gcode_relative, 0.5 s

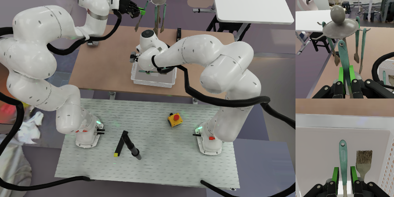R 385 25 19, 0 -1 -100, 100 -2 0, 28. L 576 72 339, 31 -85 -43, -94 -34 0, 13. Camera -258 -5 980, 40 2 -91, 6 -100 0

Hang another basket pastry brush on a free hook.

T1 G91 G1 X0.5 Y0.2 Z0.2 A-0.2 B-0.1 C-0.1 S27.4
T2 G91 G1 X3.5 Y-9.6 Z-4.0 A-7.8 B-3.1 C0.5 S0.2
